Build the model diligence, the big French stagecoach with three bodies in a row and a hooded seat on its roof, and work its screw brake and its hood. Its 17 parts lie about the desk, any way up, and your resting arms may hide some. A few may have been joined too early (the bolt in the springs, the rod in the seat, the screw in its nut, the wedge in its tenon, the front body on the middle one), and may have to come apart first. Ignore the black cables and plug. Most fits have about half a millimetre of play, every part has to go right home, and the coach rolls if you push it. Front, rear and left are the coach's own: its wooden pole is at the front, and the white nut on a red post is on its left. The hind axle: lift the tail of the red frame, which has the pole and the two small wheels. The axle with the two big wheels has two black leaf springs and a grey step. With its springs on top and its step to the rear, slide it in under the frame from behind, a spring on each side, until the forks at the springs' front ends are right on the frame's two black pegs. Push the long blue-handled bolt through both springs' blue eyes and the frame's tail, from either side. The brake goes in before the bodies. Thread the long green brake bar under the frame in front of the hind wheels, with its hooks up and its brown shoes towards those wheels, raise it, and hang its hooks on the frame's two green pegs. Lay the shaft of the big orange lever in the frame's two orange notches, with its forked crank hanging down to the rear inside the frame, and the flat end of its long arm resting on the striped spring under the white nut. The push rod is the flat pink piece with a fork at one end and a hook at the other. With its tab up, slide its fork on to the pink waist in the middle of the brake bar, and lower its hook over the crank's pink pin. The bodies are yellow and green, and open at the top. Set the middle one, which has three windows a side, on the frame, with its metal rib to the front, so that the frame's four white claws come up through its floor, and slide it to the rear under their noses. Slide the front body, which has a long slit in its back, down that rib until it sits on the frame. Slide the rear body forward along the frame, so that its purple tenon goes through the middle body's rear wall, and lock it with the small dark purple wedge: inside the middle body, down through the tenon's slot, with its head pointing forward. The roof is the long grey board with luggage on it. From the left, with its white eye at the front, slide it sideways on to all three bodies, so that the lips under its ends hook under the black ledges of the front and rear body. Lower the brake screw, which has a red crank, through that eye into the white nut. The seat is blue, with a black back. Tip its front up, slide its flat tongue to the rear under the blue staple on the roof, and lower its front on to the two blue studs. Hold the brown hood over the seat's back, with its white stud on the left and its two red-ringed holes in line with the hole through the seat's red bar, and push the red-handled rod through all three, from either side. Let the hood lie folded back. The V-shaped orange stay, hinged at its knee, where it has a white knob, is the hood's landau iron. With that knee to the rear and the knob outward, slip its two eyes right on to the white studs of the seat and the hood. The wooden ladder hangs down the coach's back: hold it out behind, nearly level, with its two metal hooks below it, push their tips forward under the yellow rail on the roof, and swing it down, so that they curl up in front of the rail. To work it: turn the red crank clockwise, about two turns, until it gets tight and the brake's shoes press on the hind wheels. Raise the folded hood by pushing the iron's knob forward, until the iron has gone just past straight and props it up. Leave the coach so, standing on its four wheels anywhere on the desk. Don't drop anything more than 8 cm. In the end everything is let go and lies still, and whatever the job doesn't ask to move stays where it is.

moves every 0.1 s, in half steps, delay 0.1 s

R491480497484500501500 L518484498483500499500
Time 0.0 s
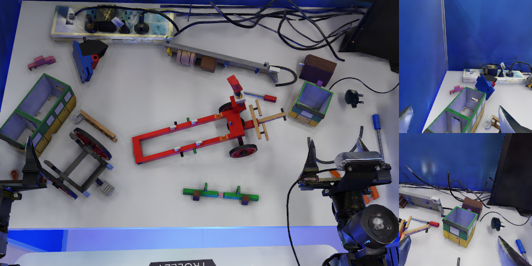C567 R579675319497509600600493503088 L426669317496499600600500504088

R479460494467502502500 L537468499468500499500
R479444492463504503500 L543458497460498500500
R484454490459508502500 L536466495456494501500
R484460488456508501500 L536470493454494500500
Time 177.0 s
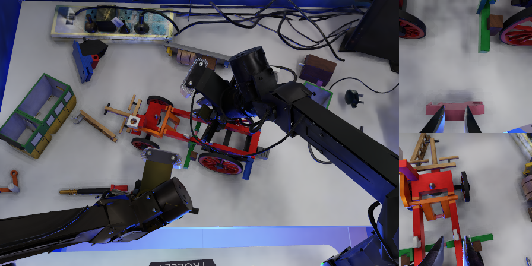C567 R513687341440575529543500590021 L497707302518586547597493476021

L499514498
L499516498
L499520498496502501490
L499514498
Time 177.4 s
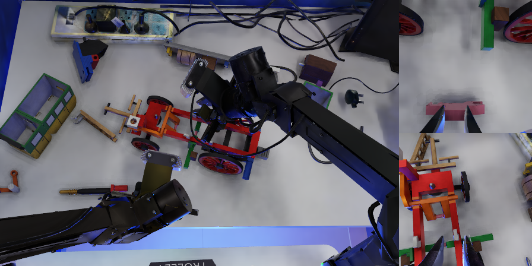C567 R513687341440575529543500590021 L497709302518586548597493476021

L501512496
L501514496
L499512496
L500508494
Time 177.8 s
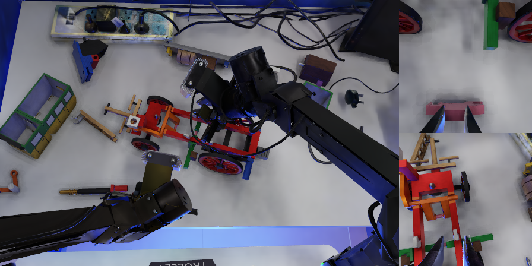C567 R513687341440575529543500590021 L496711302518586547597493476021

L501506496
L498506494
L498504494
L501504496
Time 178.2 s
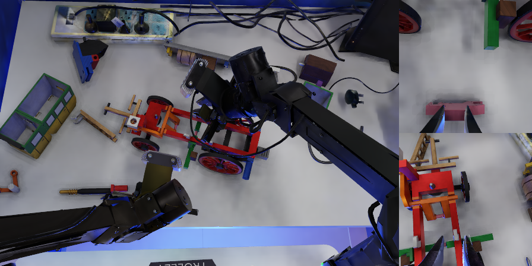C567 R513687341440575529543500590021 L496711302518587547597493476021

L501502496
hold
hold
L498500501500500500518
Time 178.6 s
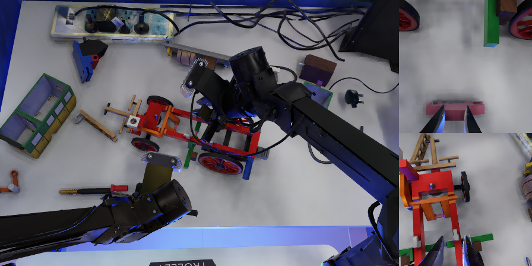C567 R513687341440575529543500590021 L497711302518587546597493476021

L500500500500500500518
L500500500500500500514
hold
hold
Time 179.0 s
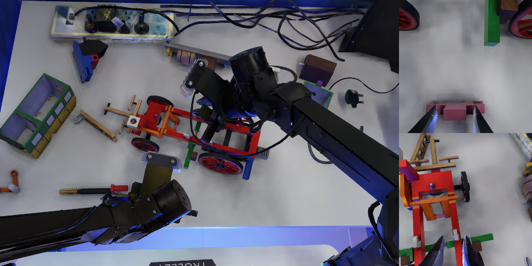C567 R513687341440575529543500590021 L496712302518587546597493475038

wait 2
L497480490
L491462480
L487450473
L485450473
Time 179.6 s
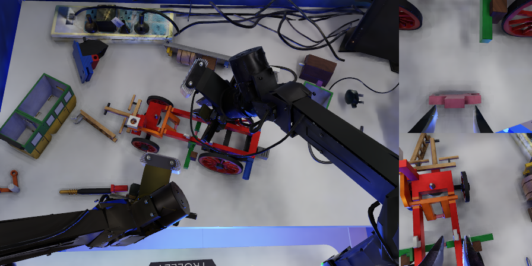C567 R513687341440575529543500590021 L496706298520587546596492474038

L487470485
L491488497
L494500500
L496498501
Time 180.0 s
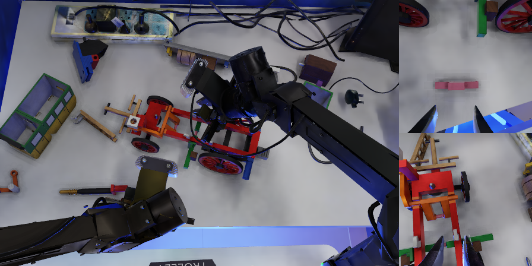C567 R513687341440575529543500590021 L495702296519587545596492474038

L497498503
L497498503
hold
hold
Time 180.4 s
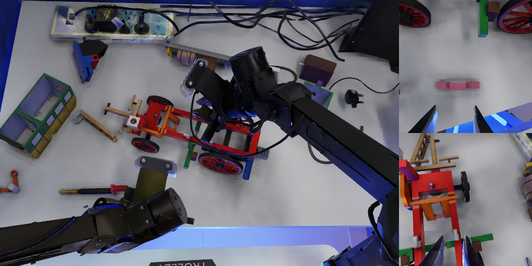C567 R513687341440575529543500590021 L494702296518587546597493475038

hold
hold
R500500500502500499512 L477488514500490500500
R500500500500500500512 L451476526500478500500
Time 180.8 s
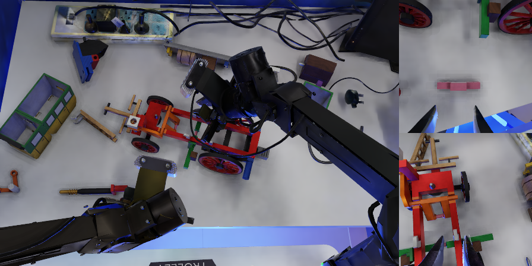C567 R513687341440575529543500590024 L494701297518587546597493476038

R500500500500500500507 L444474530500474500500
L442474529500474500500
L438474530498472501500
L444476528499474503500
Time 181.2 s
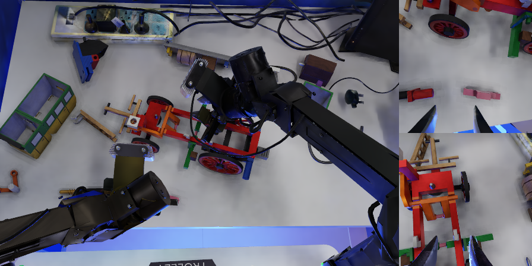C567 R513687341440575529543500590033 L482695303510587549600492494038

L444476528499474503500
L440474529498474501500
L444474528500476500500
R492502475497498490500 L446476528498476501500
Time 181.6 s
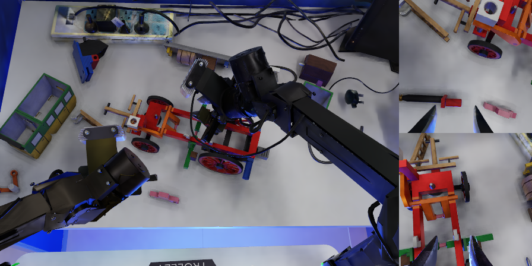C567 R513687341440575529543500590033 L471690309501586550599492512038

R482504449495494483500 L440474529498472501500
R482502443493494479500 L445476526498474501500
R487502445493496479500 L445476526498476501500
R488506443491496478500 L442474529498474501500
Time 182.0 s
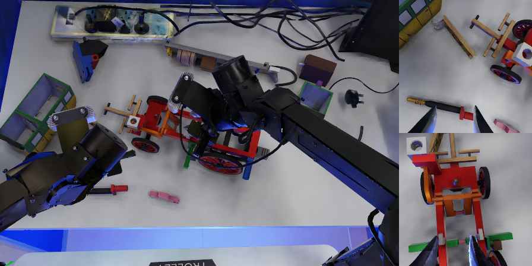C567 R508688331448582523538498593033 L461684315492587549595492529038

R487508445491496480500 L445476526498476501500
R487512445491496478500 L447478525498476501500
R488518441490496476500 L443476526498474501500
R489520445491496478500 L447478525498476501500
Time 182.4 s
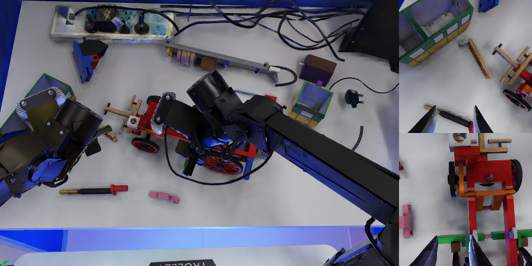C567 R504689320458589516532498595033 L449679321483586548589492545038

R490526442491496478500 L471490513498488501500
R489528445493496477500 L492502502
R490528447493496477500 L499504498
R497518471495500485500 L499504498
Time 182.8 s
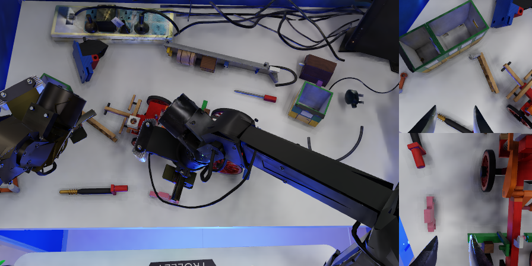C567 R501694309469595509527499596033 L446677323480586547586492551038

R500514479496502489500 L502504499
R497514478496500489500 L502504499
R496516474496498489500
R500514479496500489500
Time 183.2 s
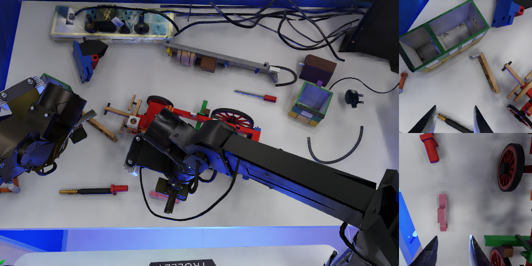C567 R499697304475596507525500597033 L446677323480586546586493551038

R502510485497500490500
R502510487498500492500
R502510487500500492500
R500510487500502492500
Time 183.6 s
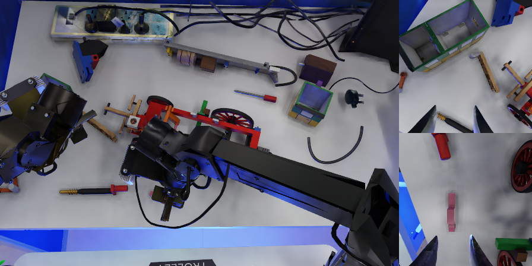C567 R498698301478597505524500597033 L446677323480586546586493551038

R500510487498502492500
R504506492498502494500
R505504496
R506502498
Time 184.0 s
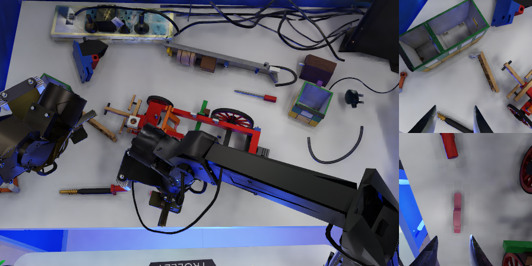C567 R498699300480598504524501597033 L446677322480587546586493551038

R504502499
R504502501
R506502500
R504502501
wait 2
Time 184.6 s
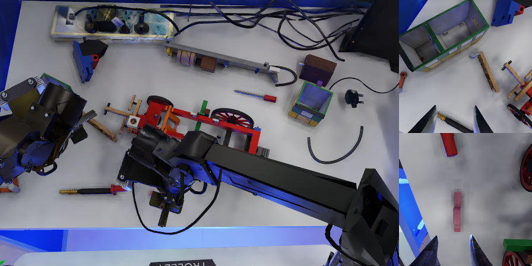C567 R498699300481598504524500597033 L446677323480587546586493551038

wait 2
R498514501
R494528502
R492536502
R492532502
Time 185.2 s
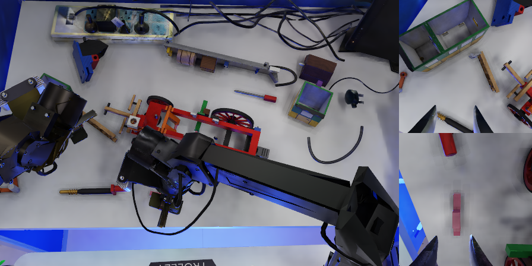C567 R498703300482598504524501597033 L446677322480587546586493551038

R492524500
R496516501
R496514499
R496514501
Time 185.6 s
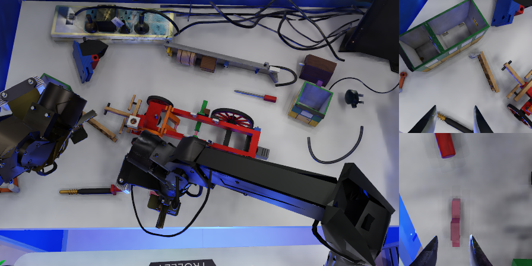C567 R497707300482598504524500597033 L446677322480587546586493551038

R496518501
R498518501
R498518501
R498510501
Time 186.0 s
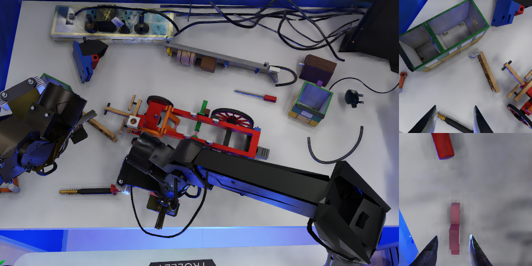C567 R497710300482598504524500597033 L446677322480587546586493551038

R498504501
hold
hold
hold
hold
